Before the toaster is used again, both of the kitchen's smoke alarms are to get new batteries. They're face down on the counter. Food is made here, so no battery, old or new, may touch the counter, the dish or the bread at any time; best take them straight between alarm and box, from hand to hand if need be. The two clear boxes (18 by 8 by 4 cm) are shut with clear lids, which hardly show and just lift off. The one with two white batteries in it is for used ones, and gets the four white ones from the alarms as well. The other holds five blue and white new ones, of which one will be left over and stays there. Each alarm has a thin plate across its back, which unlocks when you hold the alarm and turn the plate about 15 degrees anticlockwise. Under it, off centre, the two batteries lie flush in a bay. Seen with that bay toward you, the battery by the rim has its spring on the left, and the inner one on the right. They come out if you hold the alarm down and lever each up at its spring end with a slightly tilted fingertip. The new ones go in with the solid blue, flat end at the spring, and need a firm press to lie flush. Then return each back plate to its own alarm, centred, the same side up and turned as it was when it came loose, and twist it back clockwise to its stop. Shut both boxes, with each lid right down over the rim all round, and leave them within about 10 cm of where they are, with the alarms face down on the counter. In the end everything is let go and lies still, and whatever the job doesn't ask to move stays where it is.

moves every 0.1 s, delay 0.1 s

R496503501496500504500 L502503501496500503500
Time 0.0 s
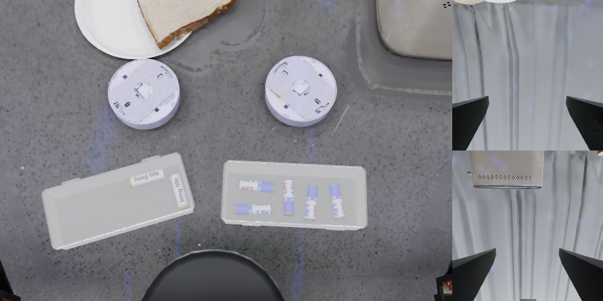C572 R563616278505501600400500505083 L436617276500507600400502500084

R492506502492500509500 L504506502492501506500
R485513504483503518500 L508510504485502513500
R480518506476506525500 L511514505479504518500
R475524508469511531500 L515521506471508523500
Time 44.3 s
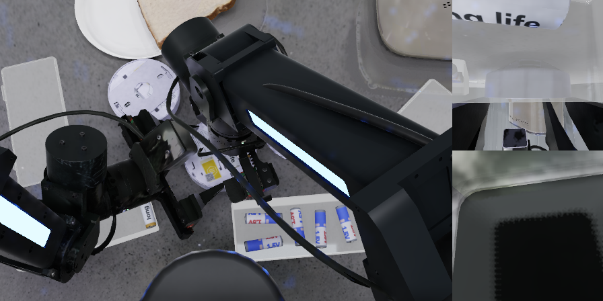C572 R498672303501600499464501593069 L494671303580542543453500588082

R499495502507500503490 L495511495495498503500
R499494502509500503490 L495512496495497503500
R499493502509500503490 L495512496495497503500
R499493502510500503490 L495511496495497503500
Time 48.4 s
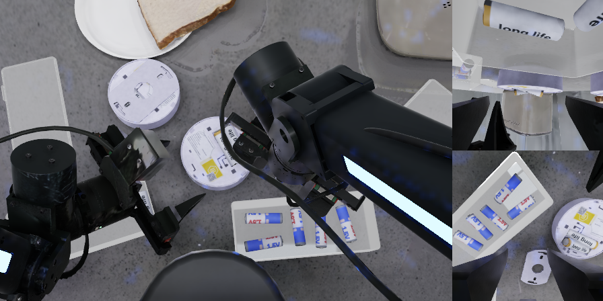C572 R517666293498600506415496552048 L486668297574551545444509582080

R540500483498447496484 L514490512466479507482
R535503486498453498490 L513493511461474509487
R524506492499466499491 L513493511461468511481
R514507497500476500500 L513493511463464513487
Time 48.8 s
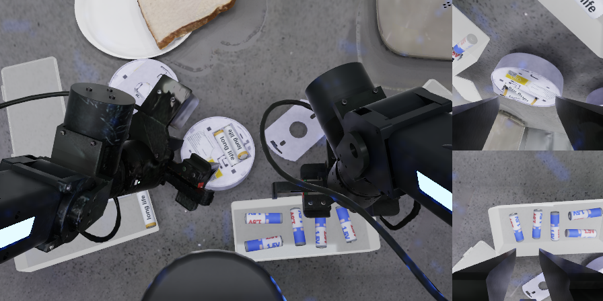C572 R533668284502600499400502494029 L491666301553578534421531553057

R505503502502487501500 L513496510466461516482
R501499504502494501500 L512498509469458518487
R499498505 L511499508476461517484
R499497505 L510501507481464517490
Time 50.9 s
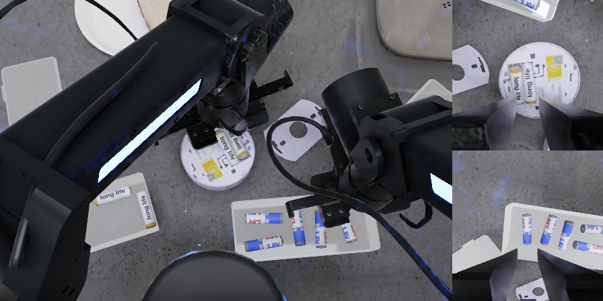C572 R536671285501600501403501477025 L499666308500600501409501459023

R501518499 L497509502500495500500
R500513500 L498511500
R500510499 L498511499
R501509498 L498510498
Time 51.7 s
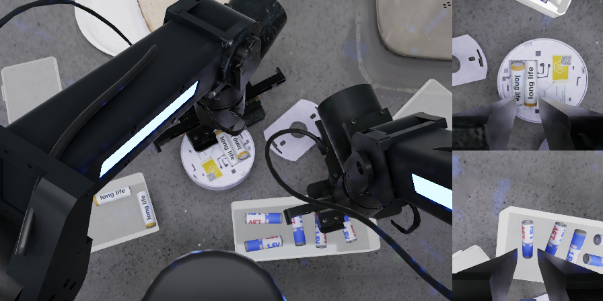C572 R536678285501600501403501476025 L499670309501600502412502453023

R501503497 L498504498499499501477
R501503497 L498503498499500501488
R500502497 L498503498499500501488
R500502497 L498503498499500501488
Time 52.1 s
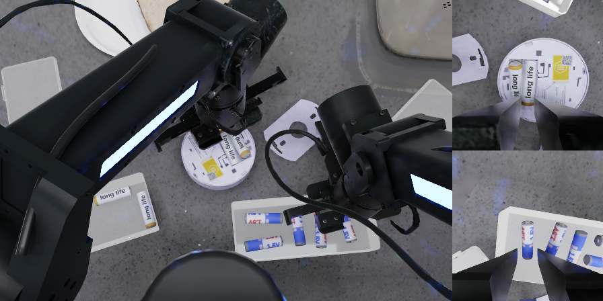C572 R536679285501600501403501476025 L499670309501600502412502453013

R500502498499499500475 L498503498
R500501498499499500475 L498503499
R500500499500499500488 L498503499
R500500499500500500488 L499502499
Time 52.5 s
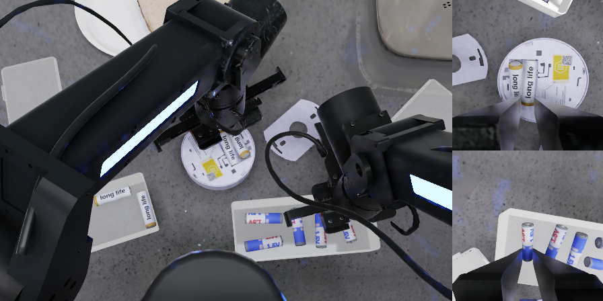C572 R536679284501600501403501475013 L499670309501600502412502453013

R500500499500500500488 L499502499
L499498499
L499494499
L499486499
L499479499
R500494500 L500473501
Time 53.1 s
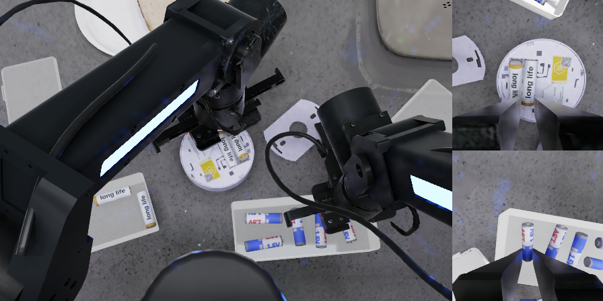C572 R536679284501600501403501475013 L498669308500600500412500453013

R500489500 L501470502
R500476501 L502474503503500499490
R499466503 L502480503
R499470502 L497486500502496498490
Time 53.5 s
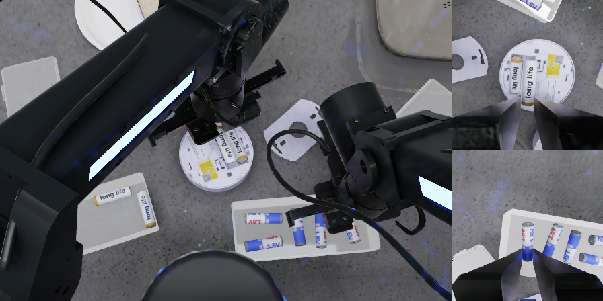C572 R536674284501600500403501475013 L498663308499600499412499453013

R500479500 L493488497503491498490
R497484501 L482490491503482497490
R494483505501499501490 L475491487503474496490
R481480514505497502490 L464491482503464495490
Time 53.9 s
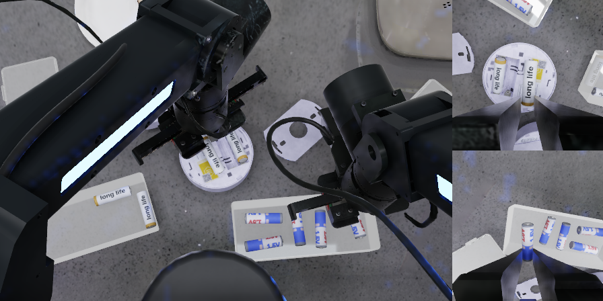C572 R535666284501600500403501475013 L492662303498600499420498440013

R471478520507495503490 L458491478504458494490
R457484529511494505490 L455491475504454493490
R450491534512493506490 L455491475504453493490
R444497538513492506490 L455493475502453493490
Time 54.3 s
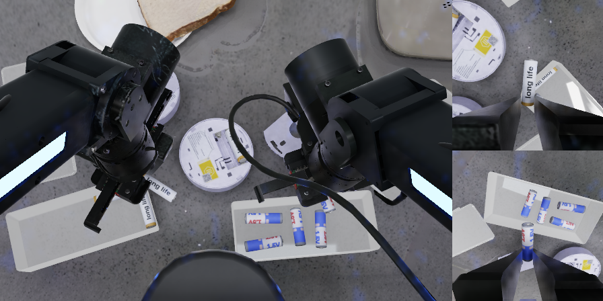C572 R523660292496599509406499467013 L473662292502600499462500408013

R443497540514492505490 L455494476502454494490
R450499536513493504490 L462499480501461495490
R458500531512495503490 L470504484502468495490
R473502524509497502490 L482506492502479496490
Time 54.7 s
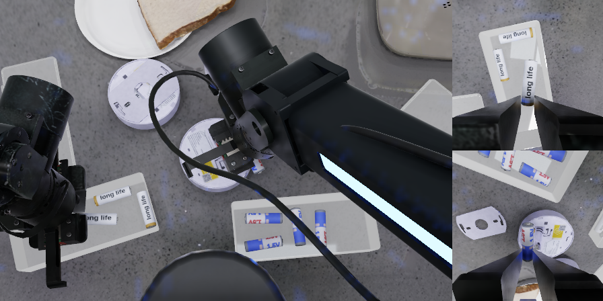C572 R502661304488597522410499456013 L456663282506600500516499401013

R482503518507498502490 L491505499503487497490
R492501512505500501490 L499500504504495497490
R496499508503500500490 L501496504503498498490
R498497506 L502494505503500498490
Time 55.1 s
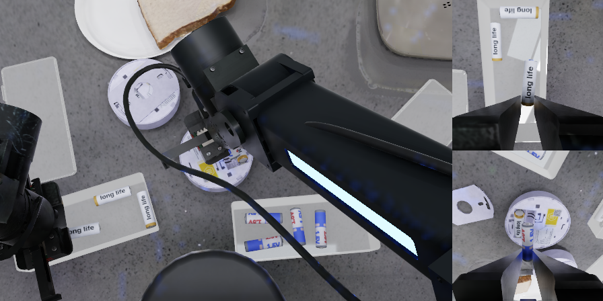C572 R496663308485595527411500454013 L451666279508600501531499405013

R499498505 L502494505
R499499504 L502494505
R499498504 L503494504
R499498504 L502495503
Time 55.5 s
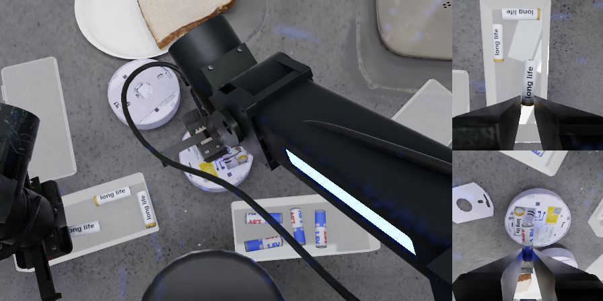C572 R496662309485595528411500454013 L451666280509600502531499405013

R499499502 L501497502
L501499501
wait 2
R500503499500506501490 L500509501
R501505497500512501490 L500519501
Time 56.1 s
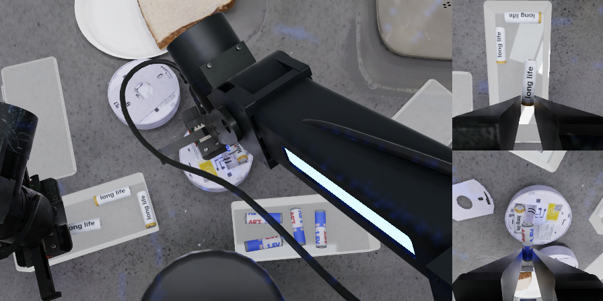C572 R496662309486595529411501454013 L452665280509599504531501405013

R501509497500510500490 L500524500
R501513499500505500490 L500523500
R501514500 L500519501
R501512500 L500516499
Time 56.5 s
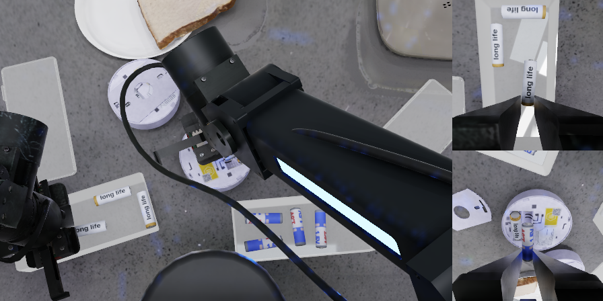C572 R496666309488595530408501462013 L452673281509599504531501405013

R500509501 L500509499
R500508501 L500505499
R501507500 L500502498499500501514
R502505499 L500502498499500501509
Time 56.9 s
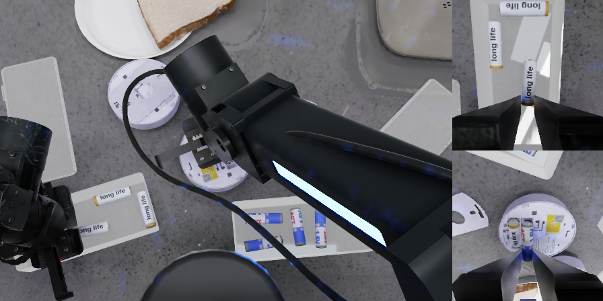C572 R496669309488594531408501462013 L452675281509599504531501405014

R503503497 L499502498499499501506
R503502496 L498502498
R502500496500501500504 L498492498
R501498497 L499481499
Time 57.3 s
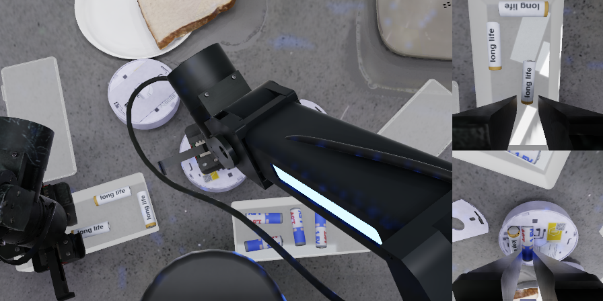C572 R496671308488595530408501462013 L452675281509600504531501405022

R501499498 L499474500
R501500499 L499473499
R501500499499501500514 L499484497
R501500499499501500509 L499494497
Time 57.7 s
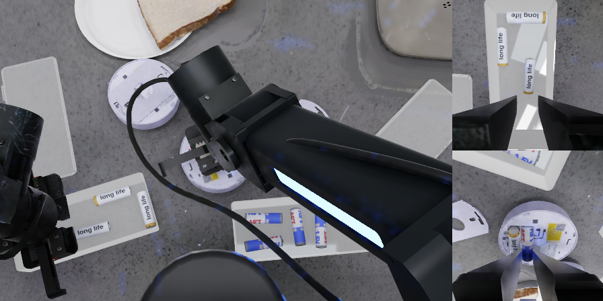C572 R496671307488594531407501462015 L452667281509599504531501405022

L499499498
R502501499
R502501499
R501501499
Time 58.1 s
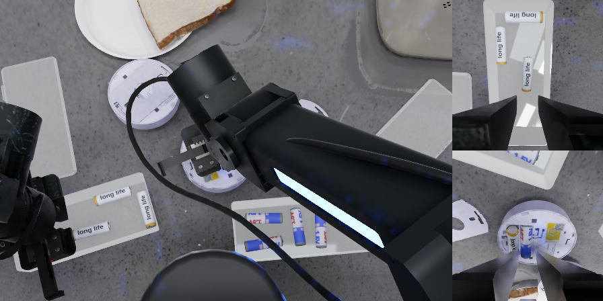C572 R496671307488594531407501462022 L452666280509600503531500405022

R501494499
R501488499
R501484500
R499481502
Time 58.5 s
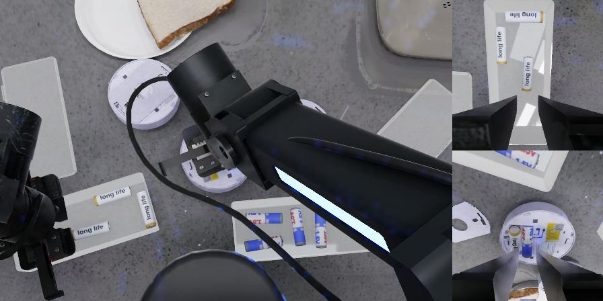C572 R497669307489595529407501463022 L452666280509600503531501405022

R505485497500502501500 L506498502500504500500
R510489493498503501500 L511495505500509500500
R523494483495506501500 L523495510501519501500
R533496475492509500500 L533496513501527503500
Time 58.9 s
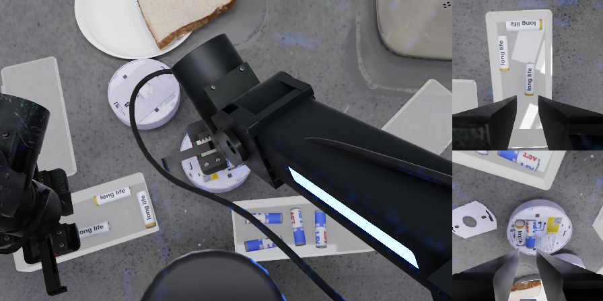C572 R500664305490595528406500465022 L455664282509600504524502403022

R543497467489512500500 L546498518502537504500
R549498462488515500500 L552500521502544505500
R553499458487516499500 L555502522501548505500
R552499458487516498500 L555502522501549505500
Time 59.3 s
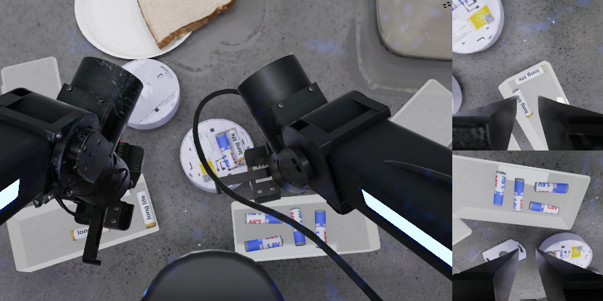C572 R517663291495599516402498482022 L474663290506600504476505403022

R546500463489514498500 L554502522501549505500
R540501468491512498500 L554502522500549505500
R527501478494508499500 L546504518499543505500
R517501485496505499500 L538507514499537505500
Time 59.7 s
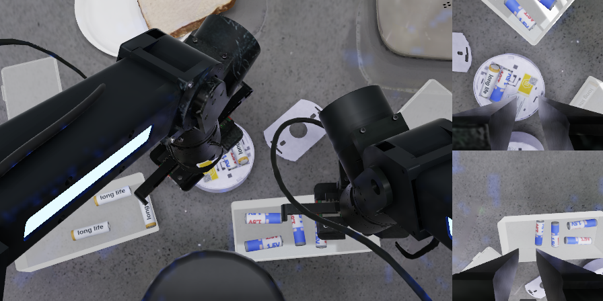C572 R535664278501600502400501500022 L496663299504600504425505434022

R507500493 L524509508499526504500
R502499497 L515509505499518503500
L506507502499509502500
L501505501499504501500
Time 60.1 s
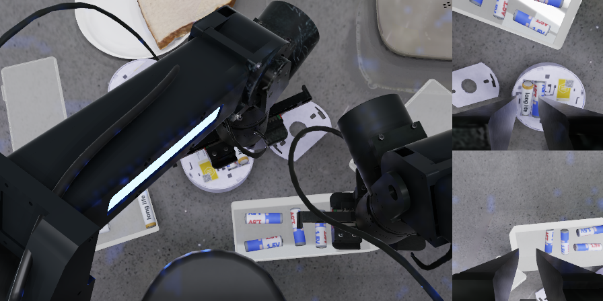C572 R538664276502600500400502503022 L505665302501600502408502460022

L500504500
L500504500
L500505500
L500505500
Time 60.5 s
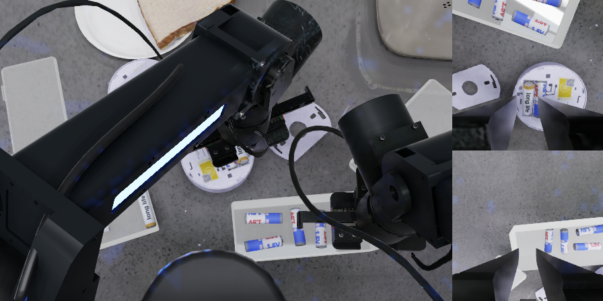C572 R538664276501600500400501503022 L505665302500600502408501462022

L500504501
L501502501
hold
hold
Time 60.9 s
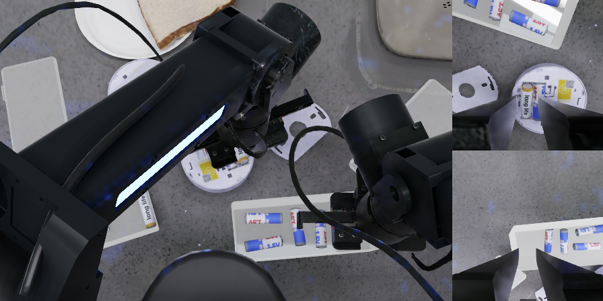C572 R538664275501600500400501503022 L505666302500600501408500462022

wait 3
L501504499500501500500
L501508499500503500500
L501511498500503500500
L500511497500503500500
L501508498
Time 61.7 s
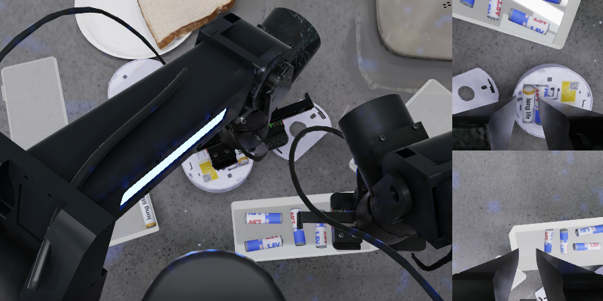C572 R538664275501600500400501503022 L505668302500600502407501464022

L501507499500502500500
L500504499
L500502498
L500501498499501500479
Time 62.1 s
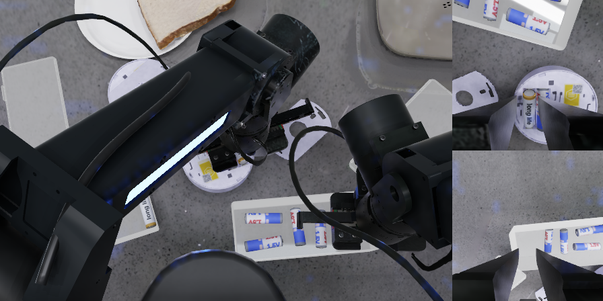C572 R538664275501600500400501503022 L505670302501600502406501466022

L500501498499500500479
L500501498499500500488
L500501499500500500488
L500501499500500500488
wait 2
L500497498
L500493498
L500485499
L500478499
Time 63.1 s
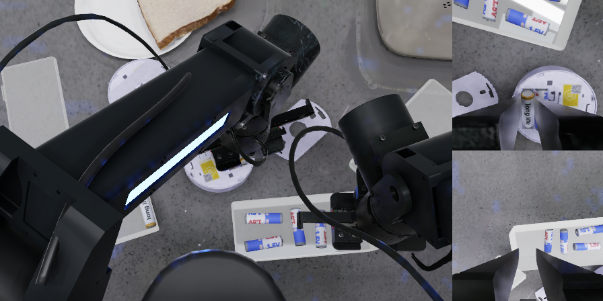C572 R538664275501600500400501503022 L505670301500600501406501467013

L500473501
L500472501
R495500501501499501500 L500480500
R490500501501498501500 L500486501
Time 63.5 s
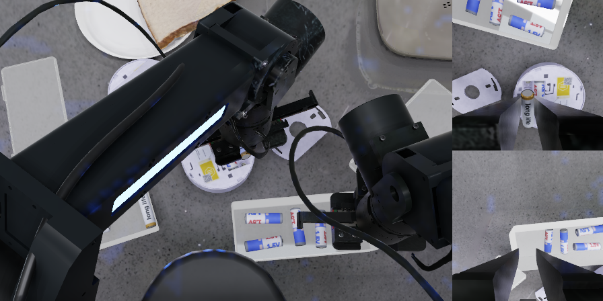C572 R538664275501600500400501503022 L505663301500600501406501467013

R477501502503494501500 L494491499500495500490
R468502504505492500500 L489493498500490500490
R465507505506491500500 L477495495500479501490
R468511506506492500500 L469496494501471501490
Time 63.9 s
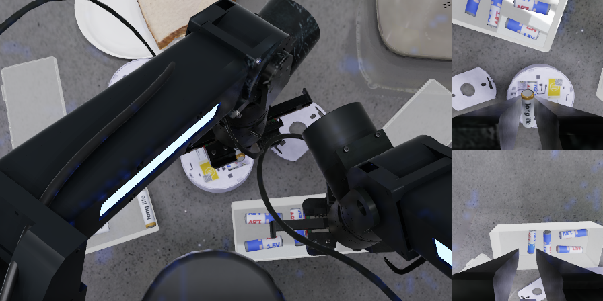C572 R529664275500600503400500495022 L502661299499600499409499460013

R478513505505495500500 L458495491502460502490
R488511505504497499500 L451495489503453503490
R496507504 L447495489503450504490
R499503503 L446496489504449504490
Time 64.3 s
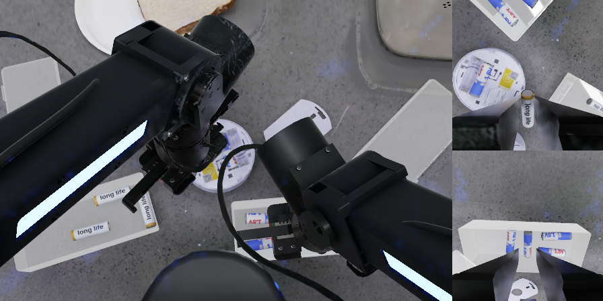C572 R521668276499600507401500488022 L486661294496600497439495421013

R500501502 L446497488504449505490
L446497488505449505490
R500501502 L453502490505455505490
L460507491504461504490
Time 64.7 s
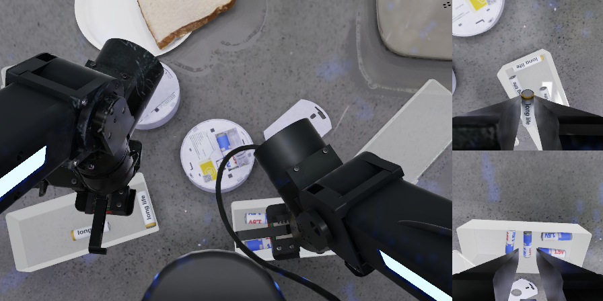C572 R521669276499600508401500488022 L468661289492600496491495400013

L474509495503474503490
L483508498503483502490
L492503502503492502490
L495499502502497501490
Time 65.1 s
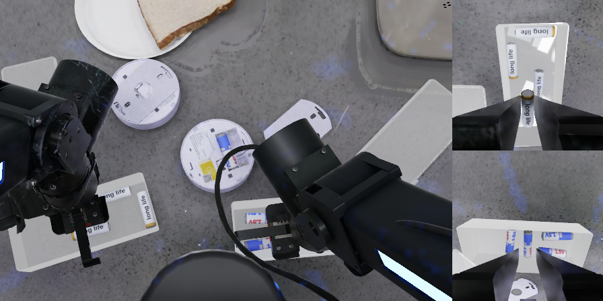C572 R521669277500600508401501488022 L457666287490599495529498404013

L497497502
L497497501
L497497501
L497497501
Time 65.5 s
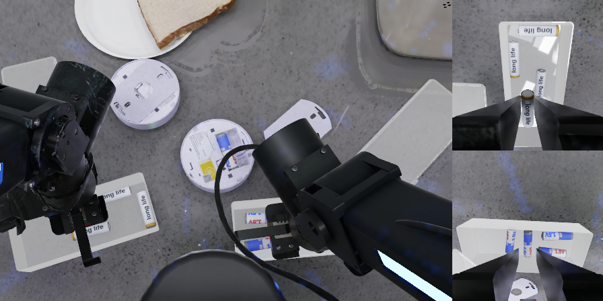C572 R521669277500600508401501488022 L457666287490599496531499405013

L498497500
L499498500
hold
hold
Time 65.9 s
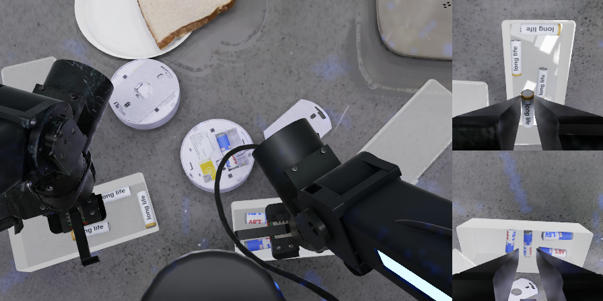C572 R521669277500600508401501488022 L456665287490599497531500405013

hold
hold
R500509500 L500509500
R500518499 L499519500
R501520499 L500525500
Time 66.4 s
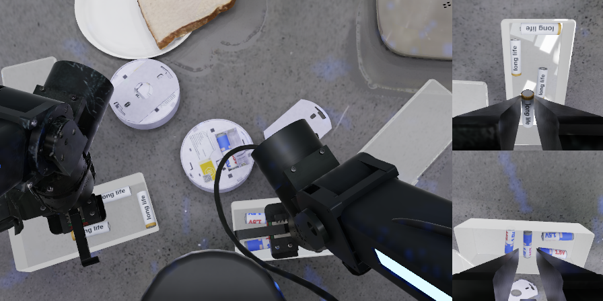C572 R521671277500600508401501488022 L456667287489599497531500405013

R500516500 L500524501
R500511501 L500519502
R501509500 L500516501
R501508500 L500510501
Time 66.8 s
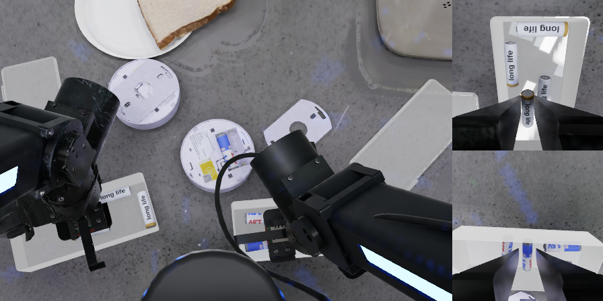C572 R521677277500600509401501488022 L456674287489599497531500405013

R501507499 L500505501
R501506499 L500502500500500500514
R501505499 L499502500500500500509
R501503499 L500502500500500500506
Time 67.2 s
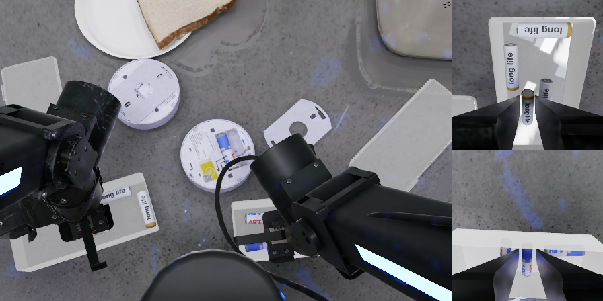C572 R521679277500600509401501488022 L456676287489599497531500405019

R502501499 L500502500
R502501499499500500478 L500502499
R501501499499500500478
R501501499500500500488
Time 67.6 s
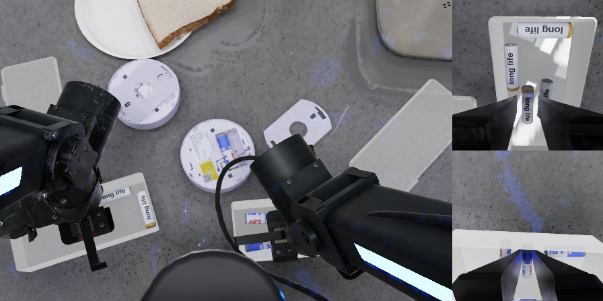C572 R521679277500600509401501488013 L456676287489599497531500405022

R501501499500500500488
R501500499500500500488
hold
hold
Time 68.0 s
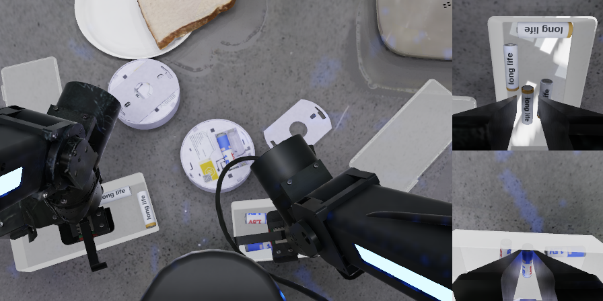C572 R521680277500600509401501488013 L456676287489599497531500405022

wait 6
R500494500 L499490500
R500489500 L500480500
R499476501 L500473501
R497466503 L500472500
R497470503 L499478499499504500500
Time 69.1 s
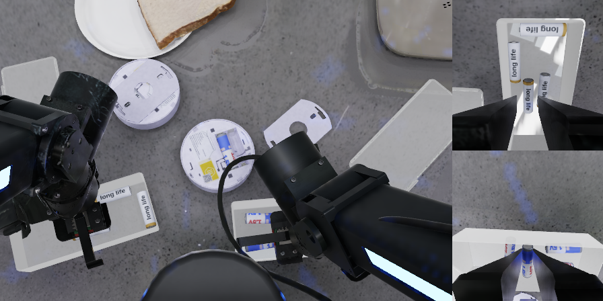C572 R522674276500600508401501488013 L456670287489599497531501405022

R498479501 L498483499499508500500
R497485503499499500490 L497485499499518498500
R494485507499499500490 L496485500498525497500
R486481517496496499490 L495489501498535496500
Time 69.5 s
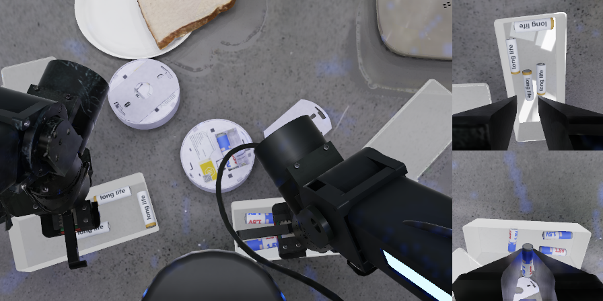C572 R522666277501600507401502488013 L455664287490599498517499401022

R480479524492494498490 L495493501498543495500
R472485534487490497490 L495496501499547495500
R468492539482488496490 L495497501500548495500
R471500535482488497490 L496497502501542495500
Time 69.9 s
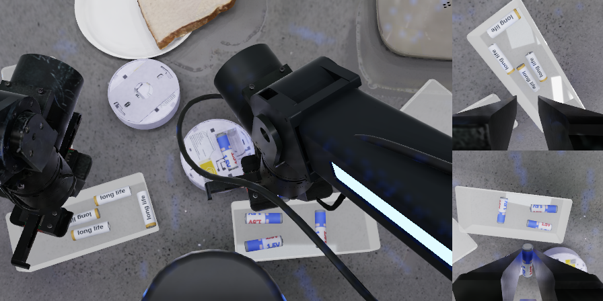C572 R512660289504600497402503479013 L453662285494600498466497406022

R477503526484489497490 L497497504502536496500
R485504515488492498490 L499498504502526497500
R490504508491495499490 L500498503502518497500
R495502502495498500490 L501497503502509498500
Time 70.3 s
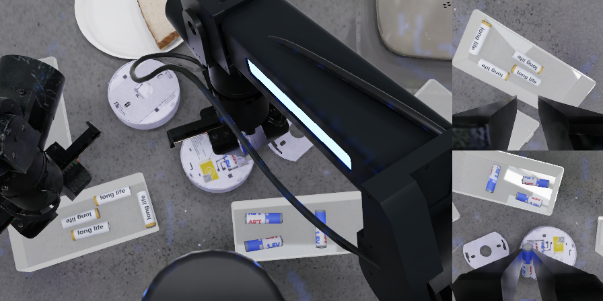C572 R504661300509598481405502468013 L451662285498600500432498427022

R498501499 L501497503502504499500
R498499499 L502497504
R497500499 L502497504
R497500500 L501497504
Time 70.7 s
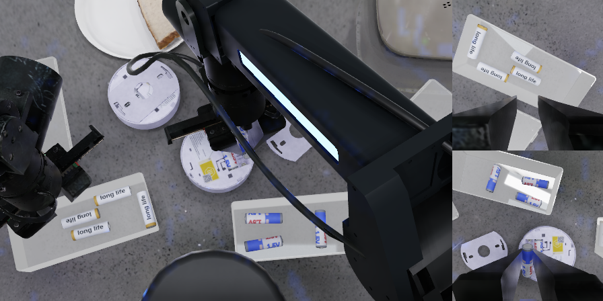C572 R504662301510597478406502467013 L451662284499600500428499431022

R498500500 L501497504
L501498503
L501498503
L501499502
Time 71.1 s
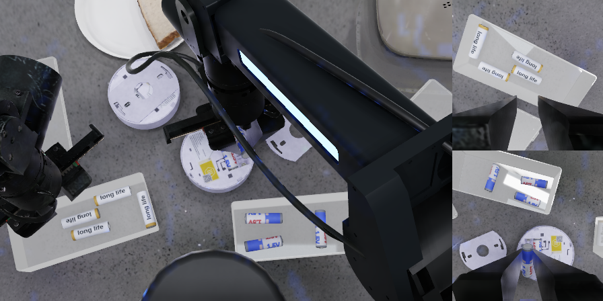C572 R504661301509597478406501467013 L451661285499600501428500431022

hold
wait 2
R499507500
R499513500
R499516500
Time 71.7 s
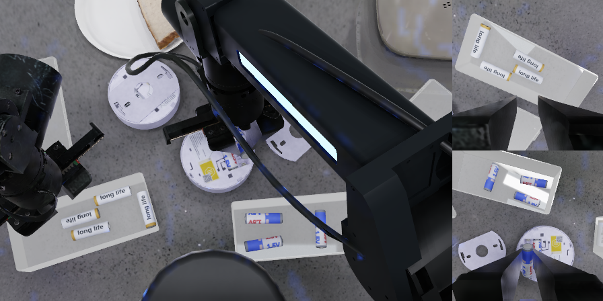C572 R503663301509597478406501467013 L451661285499600501428500431022

R498514501
R498511502
R499509501
R499507502
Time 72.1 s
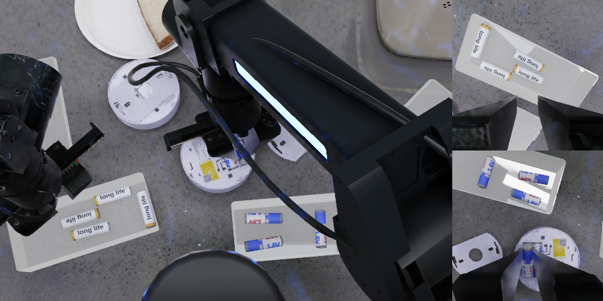C572 R503668301509597478406501467013 L451661285499600501428500431022

R499505502
R499503504
R498501506
R499500505500500500504
